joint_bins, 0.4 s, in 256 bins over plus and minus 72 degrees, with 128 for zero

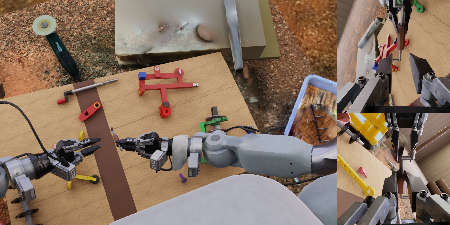R joints -50 46 -38 96 -31 20 18, 348 73 306, 43 90 -6, 52 -20 83, 13. L joints -4 -20 83 -95 18 -41 -7, 367 129 317, 14 -89 -43, -54 30 -79, 22. Camera 101 9 1213, 30 -11 -95, -35 -94 0

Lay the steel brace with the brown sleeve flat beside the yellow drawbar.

141 128 120 128 91 125 116 0 89 132 176 138 160 120 96 74
